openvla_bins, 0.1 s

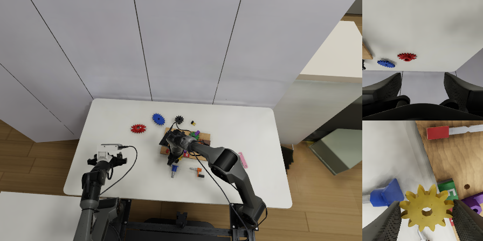R -20 189 1074, 3 51 86, 47 -77 44, 53. L -320 159 945, -4 -23 97, -100 1 -4, 69. Camera 1091, 1 -49 -87

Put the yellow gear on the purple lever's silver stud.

128 128 128 128 128 128 30 128 128 128 128 128 128 177
